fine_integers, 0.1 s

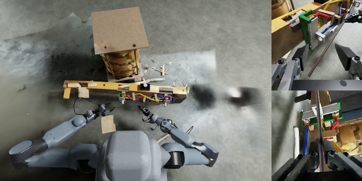R 384 -68 296, 66 73 -18, 25 1 97, 9. L 371 162 365, 51 -71 -48, -81 -59 0, 54. Camera 57 -22 1546, 36 -2 -93, -2 -100 1
38374,-6795,29649,9638,19539,17484,891,37094,16166,36493,21032,-10729,12472,5399

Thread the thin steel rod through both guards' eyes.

38541,-9924,29031,9727,19620,17251,0,37090,16166,36489,21047,-10753,12465,5493
